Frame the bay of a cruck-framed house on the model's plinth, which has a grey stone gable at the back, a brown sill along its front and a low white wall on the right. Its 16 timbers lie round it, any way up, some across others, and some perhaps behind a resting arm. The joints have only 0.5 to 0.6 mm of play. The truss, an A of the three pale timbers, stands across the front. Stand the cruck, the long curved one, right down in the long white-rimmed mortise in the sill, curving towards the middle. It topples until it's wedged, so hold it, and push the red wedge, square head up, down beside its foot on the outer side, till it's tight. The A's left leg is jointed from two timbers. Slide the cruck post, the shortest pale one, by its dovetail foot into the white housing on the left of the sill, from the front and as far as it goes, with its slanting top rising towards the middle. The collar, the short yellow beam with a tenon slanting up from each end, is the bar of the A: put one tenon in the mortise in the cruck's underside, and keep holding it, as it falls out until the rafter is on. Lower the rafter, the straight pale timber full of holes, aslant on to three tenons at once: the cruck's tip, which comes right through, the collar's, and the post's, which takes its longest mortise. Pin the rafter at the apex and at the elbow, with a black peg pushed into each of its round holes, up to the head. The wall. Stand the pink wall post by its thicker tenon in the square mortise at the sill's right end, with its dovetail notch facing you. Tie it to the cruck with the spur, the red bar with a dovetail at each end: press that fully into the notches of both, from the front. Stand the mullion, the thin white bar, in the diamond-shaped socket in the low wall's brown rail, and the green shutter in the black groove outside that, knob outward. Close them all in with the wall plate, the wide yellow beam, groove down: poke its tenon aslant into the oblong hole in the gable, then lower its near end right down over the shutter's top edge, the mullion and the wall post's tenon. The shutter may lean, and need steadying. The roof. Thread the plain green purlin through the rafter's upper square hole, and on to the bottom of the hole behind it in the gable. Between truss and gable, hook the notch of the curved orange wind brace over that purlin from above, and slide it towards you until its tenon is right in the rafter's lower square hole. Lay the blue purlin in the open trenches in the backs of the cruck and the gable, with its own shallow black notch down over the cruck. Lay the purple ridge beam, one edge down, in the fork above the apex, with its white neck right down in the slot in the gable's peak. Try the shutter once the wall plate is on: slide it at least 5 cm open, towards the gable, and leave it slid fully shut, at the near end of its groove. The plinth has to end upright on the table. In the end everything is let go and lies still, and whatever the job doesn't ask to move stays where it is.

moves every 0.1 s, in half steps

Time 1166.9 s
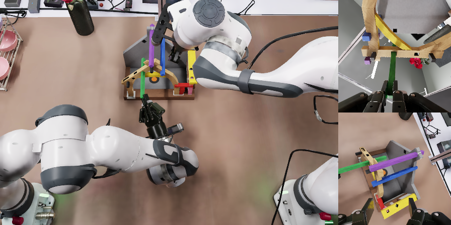C564 R504685408481587545534463586061e614616310 L475730386465466587431572500011e436657306

L494494499
L494494499498500496490
L494494499
L494494499497502498490
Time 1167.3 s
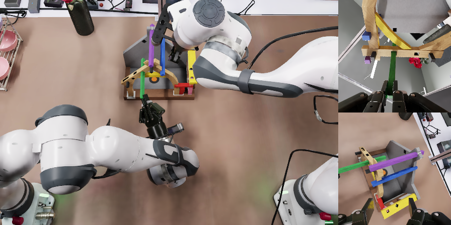C564 R504685408481587545534463586061e614616310 L475730386464466587431573500011e436657306

L494494499495504497490
L494494499495504497490
L494496499495504497490
L493496500495506497490
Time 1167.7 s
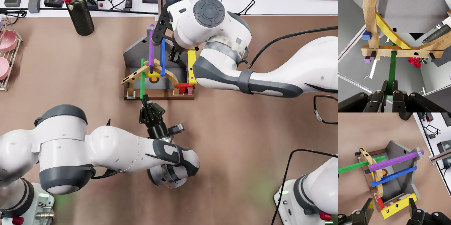C564 R504685408481587545534463586061e614616310 L475729385464467587432573499011e436656306

L492496502497506498490
L492496502497506498490
L493498503497506498490
L496498502
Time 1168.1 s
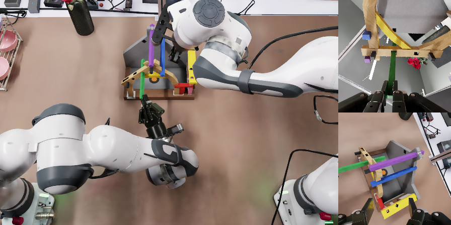C564 R504685408481587545534463586061e614616310 L475729385464469588432574499011e435655306

L496498502
hold
hold
L503500502
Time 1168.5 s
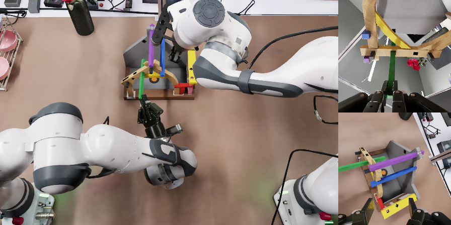C564 R504685408481587545534463586061e614616310 L474729385465470589433574499011e434653306

L503500502
L505500503
L505498503
L505498503
L505498503
L503500499
L503500495502498501490
L503500492
L502500489501496498490
L501500494
L500500496
L501500503
L501500510
L501500522
L502500534
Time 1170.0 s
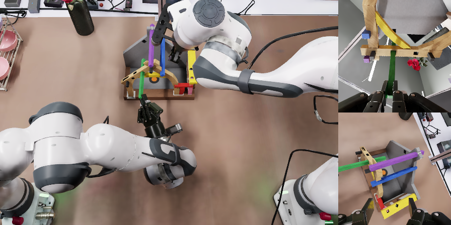C564 R504685408481587545534463586061e614616310 L474729386466469589433574499011e434653306

L503502544
L504504550
L505506553
L508510555
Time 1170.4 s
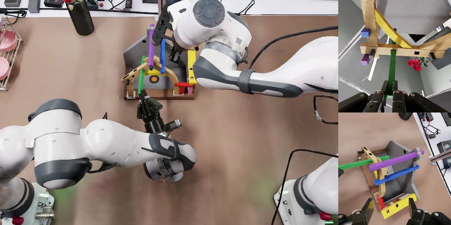C564 R504685408481587545534463586061e614616310 L473728390465469588433574500011e434653309

L508512562
L507512571
L509512572
L509512569
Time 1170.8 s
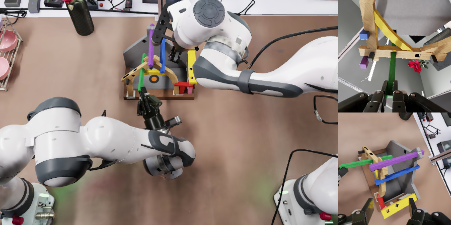C564 R504685408481587545534463586061e614616310 L473728394465469588433575500011e433653310

L511512566
L511514561502496501490
L512514560
L512514560
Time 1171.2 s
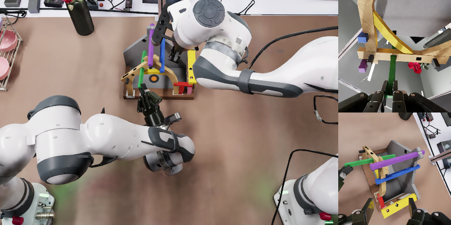C564 R504685408481587545533463586061e614616310 L473728398465469588434575500011e433654311

L512514560
L512514557
L513514555502496501490
L511514554
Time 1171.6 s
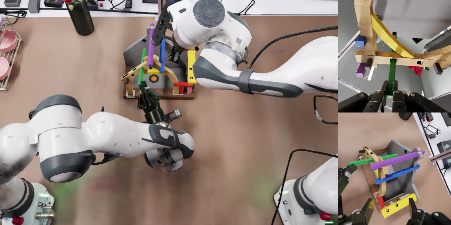C564 R504685408481587545533463586061e614616310 L473728401465468588434575501011e434655312

L512512552
L510512551
L510512544
L512510538
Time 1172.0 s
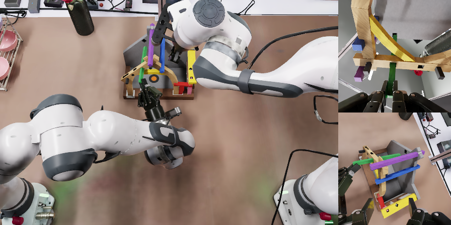C564 R504685408481587545533463586061e614616310 L473728404465467588434575501011e434656313

L509510534
L510510532
L511510531
L511510531
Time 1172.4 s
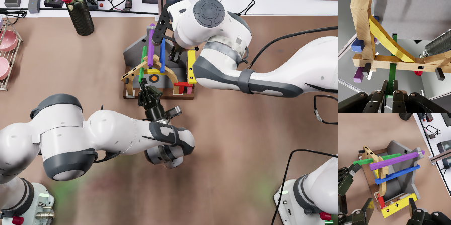C564 R504685408481587545533463586061e614616310 L473728404464467587434575501011e434657314

L510510530
L510510525
L508510517
L508508510
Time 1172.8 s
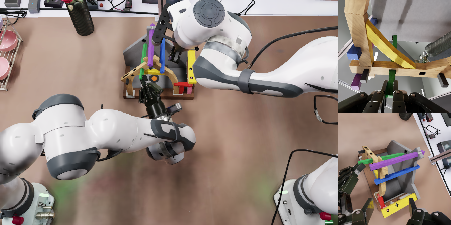C564 R504685408481587545533463586061e614616310 L473729408463467587434575500011e435658315

L506506499
L505506492
L506506487
L505504484
L505504484
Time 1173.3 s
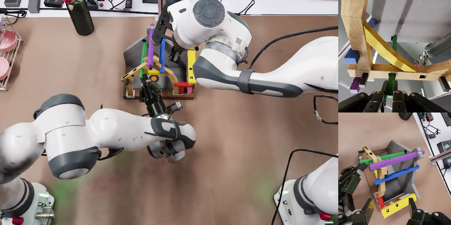C564 R504685408481587545533463586061e614616310 L474729409463467587433575500011e435659315

L504504486
L503504488
L501502491
L497500493
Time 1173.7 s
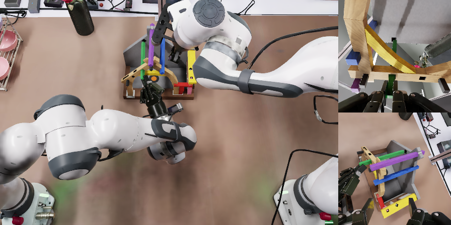C564 R504685408481587545533463586061e614616310 L475730408463467587433575500011e435659315

L496500495
L496500495
L498498496
L497498498
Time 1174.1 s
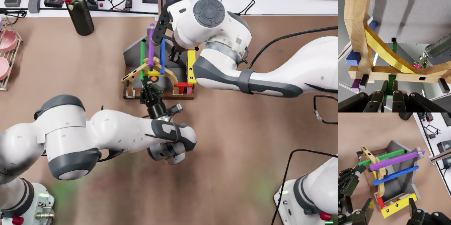C564 R504685408481587545533463586061e614616310 L475730408464467587433574500011e436659315

L497498498
L496498500
L496498500
L496498500
L496498500
L496498500
L496498502500502500490
L496498502
L496498502500504500490
L497498505
L497498505500506500490
L497498508500508500490
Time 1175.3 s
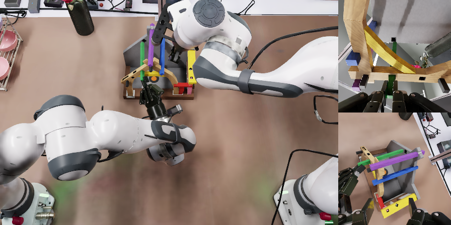C564 R504685408481587545533463586061e614616310 L474730407465467588433574501011e435659314

L499498509497508501490
L499498509497506501490
L499496509
L499498509
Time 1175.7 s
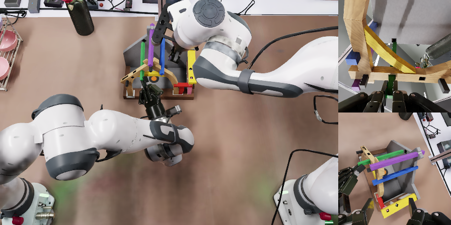C564 R504685408481587545533463586061e614616310 L474730408467468589432574502011e435657314

L500498507
L500498507
L501498506
L501498503
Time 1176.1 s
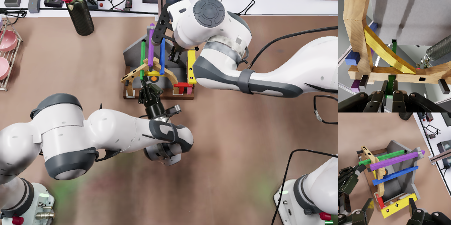C564 R504685408481587545533463586061e614616310 L474730408468468589432574502011e434657314

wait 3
L502498501
L501498503501502498490
hold
L498498503
L498498503
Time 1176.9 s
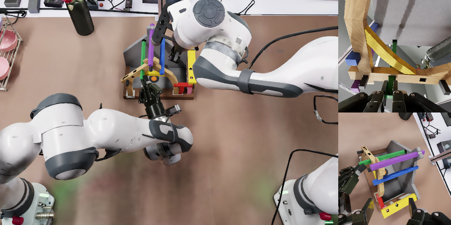C564 R504685408481587545533463586061e614616310 L474730409468468589433574503011e434657314

hold
hold
hold
L497498501499502502490
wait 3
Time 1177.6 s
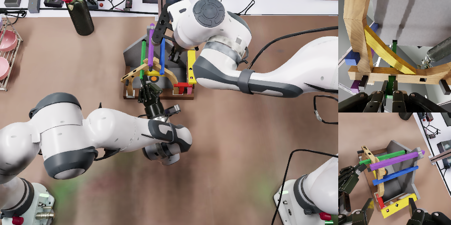C564 R504685408481587545533463586061e614616310 L474730409469468590432574503011e434656315

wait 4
L501500503
L500500507
L501500510
L500500514
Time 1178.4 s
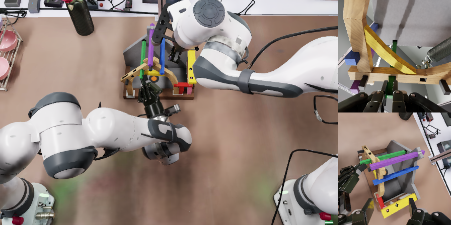C564 R504685408481587545533463586061e614616310 L474730409469468590432574503011e434656315

L501500517
L502500520
L501500517
L501500513
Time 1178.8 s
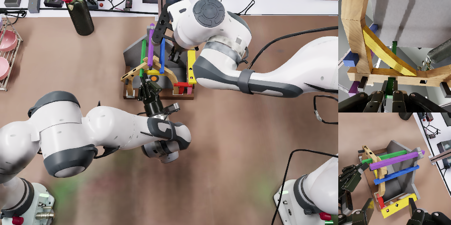C564 R504685408481587545533463586061e614616310 L474730411470468590432574504011e433656316

L502500508
L501500506
L502500504
L502500504
L502500504
L502500504
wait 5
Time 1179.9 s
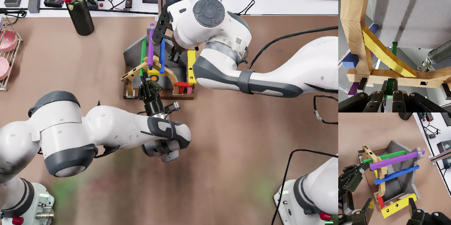C564 R504685408481587545533463586061e614616310 L474730412470468590433574504011e434656316

hold
hold
L500500496
L500500493
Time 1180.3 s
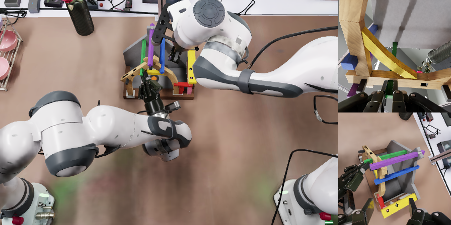C564 R504685408481587545533463586061e614616310 L474730413469468590433574504011e434657316

L500500493
L499500494
L500502496502500501490
L498504496
L498506496
L498502496
L497500498
L499500497
L501502498
L498502499
L496502500
L497502498
L499502497
L499502497
hold
hold
L499502497
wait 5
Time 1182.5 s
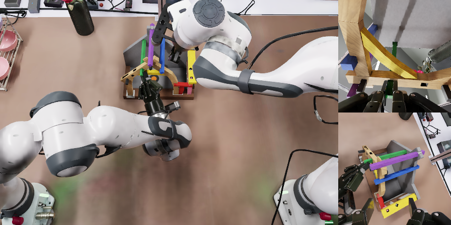C564 R504685408481587545534463587061e614616310 L474730413469467589432573504011e434657316

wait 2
R501482498492508502500
R501464494483514504500
R503448488473524509500
R502438485466530512500
R505448484461534513500
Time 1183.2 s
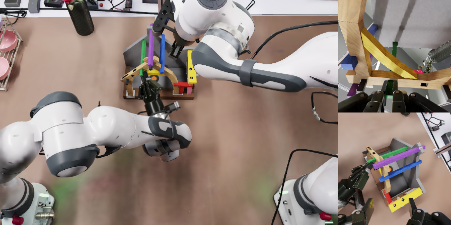C564 R505679405482592536543475587061e614616310 L474730413469467589432573504011e434657316

R507464485458538514500
R509486496458538514460
R510504506458538514460
R511526521458538514460
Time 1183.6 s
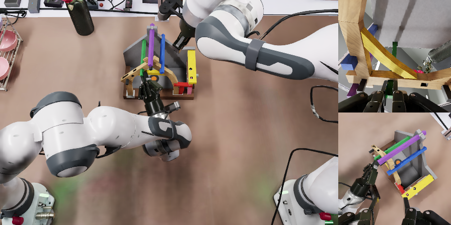C564 R510676403480596520558495581036e615616311 L474730413469467589432573504011e434657316

R510540532457540513460
R511556550457540513473
R510566563454540513481
R500550552466528509493
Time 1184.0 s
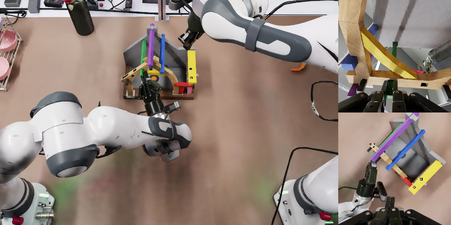C564 R515684408476597505571514569001e614617316 L474730413469467589432573504011e434657316

R497552557469526509500
R493552557469526509500
R492548554471526508500
R494556562470526507500
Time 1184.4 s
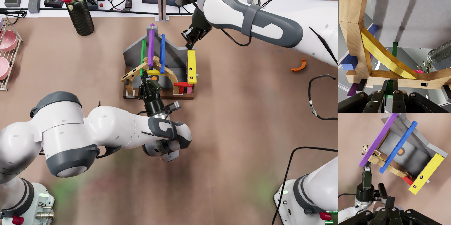C564 R517692415472596495577525559001e611620324 L474730413469467589432573504011e434657316

R492562568469526509500
R491564567469526509500
R488570572467528508500
R485574573467528508500
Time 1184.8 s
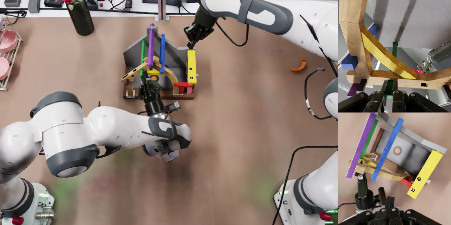C564 R519701423467593486582536545001e608624333 L474730413470467589432573504011e434657316

R481570568469526509500
R475576567466528509500
R471580562463528510500
R470570555467526508500
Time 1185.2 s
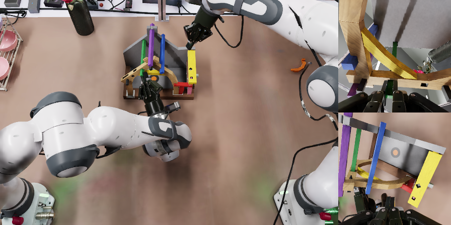C564 R518712430460589477584546529001e606631343 L474730413470467589432573504011e434657316

R461574544466528509500
R452578536461530509500
R456558524470524507500
R450558509473520505500
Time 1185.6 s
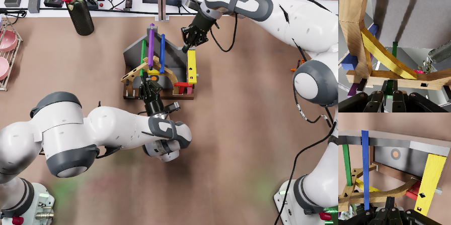C564 R515722434453583470584552512001e603639351 L474730413470467589432573504011e434657316

R440556493475520506500
R436554481481516504500
R434554477487512501500
R438554478493508500500
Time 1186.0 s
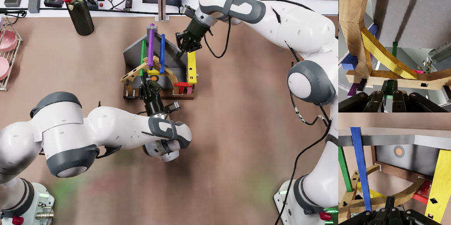C564 R508728431449579466583555504001e601642354 L474730413470467589432573504011e434657316

R446550478494508499500
R458540483496506500500
R465536488497506498500
R469534490497506498500
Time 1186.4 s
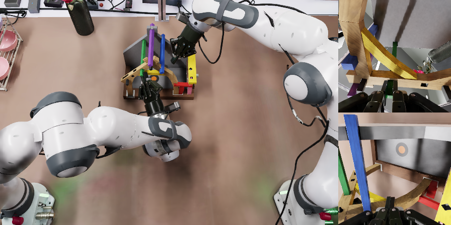C564 R503732428449579466583555504001e599643354 L474730413470467589432573504011e434657316

R470532491497508498500
R470532491496508500500
R474530493496508500500e492514509
R478526491496506500500
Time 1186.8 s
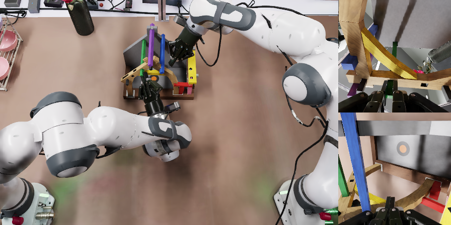C564 R501734426449579466583555503001e598644354 L474730413470467589432573504011e434657316

R481524488497506498500
R487522487497506498500
R491520492497506498500
R494518494497506498500
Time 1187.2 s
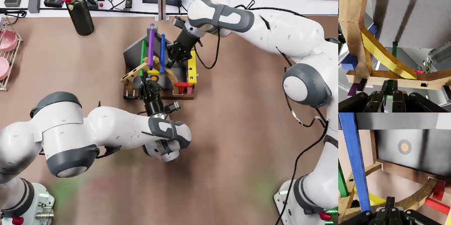C564 R499736425449579466583555503001e598644353 L474730413470467589432573504011e434657316

R495514497497506498500
R495512497497506498500
R494510499497506498500
R494510499497506498500
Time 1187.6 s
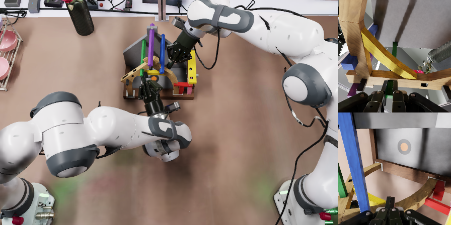C564 R499736424449579466583555502001e598644353 L474730413470467589432573504011e434657316

R496510500
R497508501
R497506501
R499504502
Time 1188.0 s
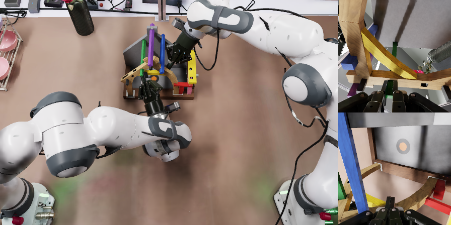C564 R499737424449579466584555500001e598644353 L474730413470467589432573504011e434657316

R499502502
R498502503
hold
hold
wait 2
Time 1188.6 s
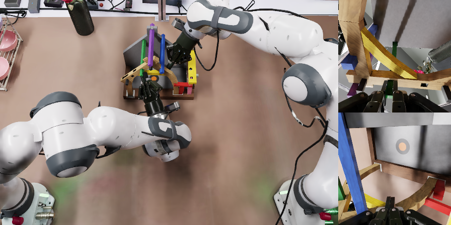C564 R499737424449579466584554500001e598644353 L474730413470467589432573504011e434657316

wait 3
R498498499
R498498496
R498500492
R497500489
R499500487
R501500487
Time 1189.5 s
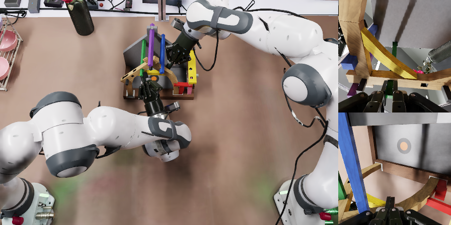C564 R498737424449579466584555500001e597644353 L474730413470467589432573504011e434657316

R503500483
R504502482
R506502483
R506500483
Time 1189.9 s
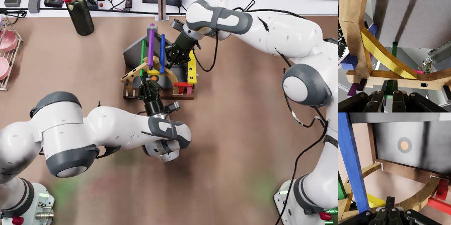C564 R498737423449579466584555501001e597644353 L474730413470467589432573504011e434657316

R507498485
R509498486
R509498486
R509498486
R507496488
R507494488
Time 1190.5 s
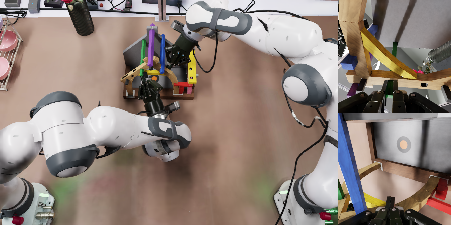C564 R498738422448579466584555500001e597643353 L474730413470467589432573504011e434657316

R506492490
R505492492
R503496495
hold
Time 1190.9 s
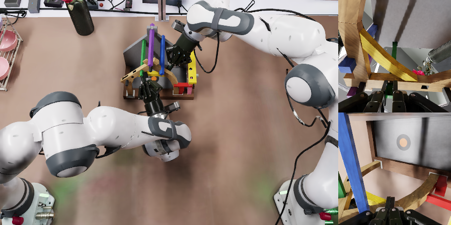C564 R499737421449579466584555500001e598642352 L474730413470467589432573504011e434657316

hold
R498504503
R498504503
R498504503
R498504503
R498504503
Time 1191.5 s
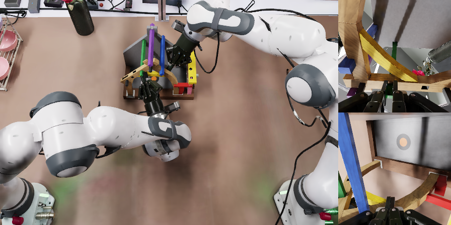C564 R499737421449579466584555500001e598641352 L474730413470467589432573504011e434657316

R498504503
R498502503
R498502503
R497502512 L500500500500500500514
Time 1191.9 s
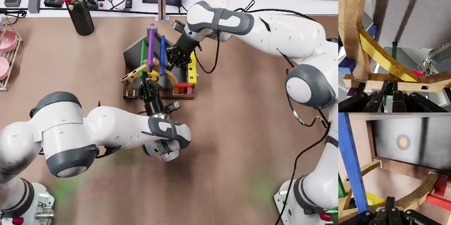C564 R499737421449579466584555500001e598641352 L474730413470467589432573504011e434657316

R497502519 L500500500500500500512
R496502533 L503502492500500500512
R494502543 L506506483
R493502552 L508510472
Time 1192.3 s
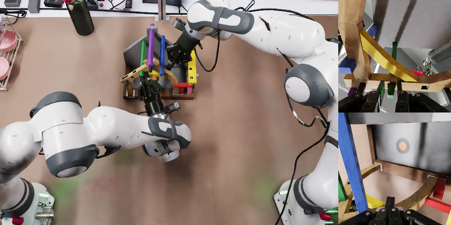C564 R499737424448579467584555500001e598643352 L474730412470467590432574504023e434657316

R495504553 L511512464
R496504552 L509510463
R497504538 L509508463
R498504525 L508506465
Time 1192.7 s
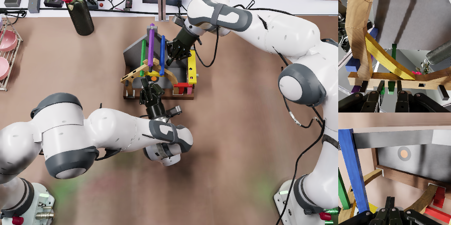C564 R498737430447579468583556500001e597647355 L476732409470470590433574503023e434657315

R500502514 L507506467
R503500511 L506506468506498501500
R504500509 L506508468506498501500
R505500508 L505508470506498501500
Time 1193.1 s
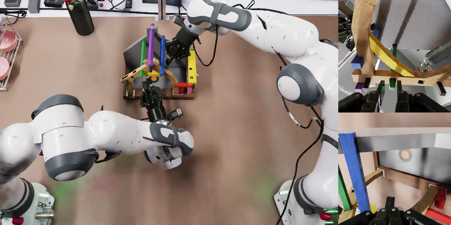C564 R498737430447578467583556501001e596648356 L477732406470470591433574503023e435657314

R506502509 L503508473506498501500
R507504507 L502508478506498501500
R504504505 L501506484508498503500
L500506486508498503500
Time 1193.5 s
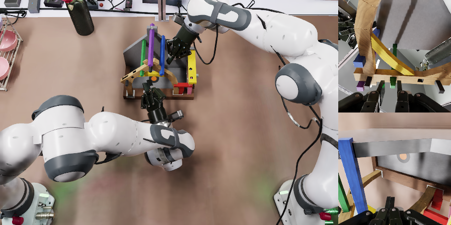C564 R499738432449579466584555501001e596649358 L477733404470470591433574502023e435657313

L499506487508498503500
R498498496 L499506487508498503500
R499498497 L500506488506498501500
L503506492
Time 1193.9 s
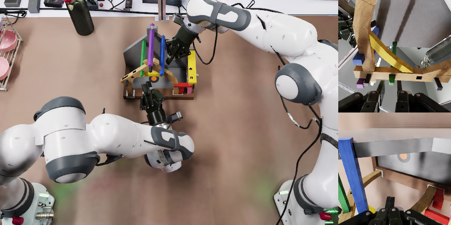C564 R498737431449579466584555500001e596650358 L476733403470468590432573504023e436658313

L507502497
L505498503
L503496507
L501496506
